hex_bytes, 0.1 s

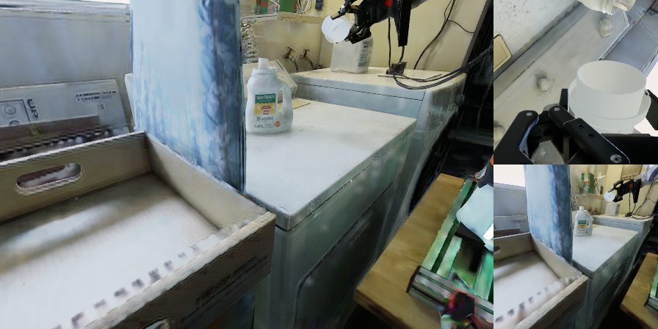R 267 -20 833, -91 41 10, -41 -79 -45, 73. Camera 258, -1 46 89, 100 2 0

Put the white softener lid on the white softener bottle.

81B85B8807B6825729A09
